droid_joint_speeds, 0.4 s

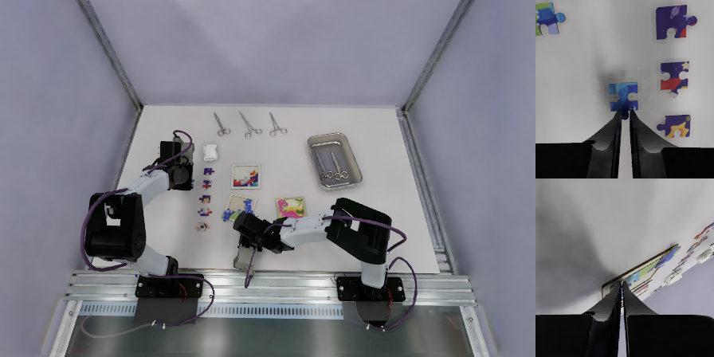R joints 70 108 53 0 10 -103, 204 86 14, 35 49 -80, 5 84 54, 0. L joints -2 88 47 -16 1 3, 338 296 42, 54 -3 -84, -8 -100 -1, 6. Camera -176 0 942, 52 1 -86, 2 -100 0

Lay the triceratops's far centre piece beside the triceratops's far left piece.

[0.00, 0.00, 0.00, 0.00, 0.00, 0.00, 1.00, 0.35, 0.29, 0.24, -0.03, 0.02, 0.09, 1.00]
